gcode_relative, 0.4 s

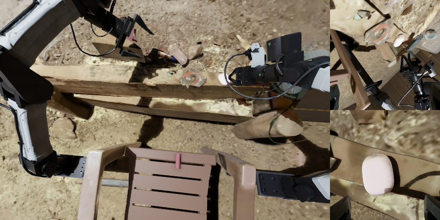R 409 -267 82, 50 26 -83, 29 -95 -13, 73. L 453 126 190, 0 -77 -64, 61 -51 61, 92. Camera 60 1 564, 34 6 -94, 8 -100 -4

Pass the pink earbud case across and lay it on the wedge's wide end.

T1 G91 G1 X7.1 Y14.1 Z-12.6 A-3.0 B0.4 C2.4 S74.4
T2 G91 G1 X2.0 Y-6.4 Z-5.8 A0.2 B2.7 C1.7 S92.4
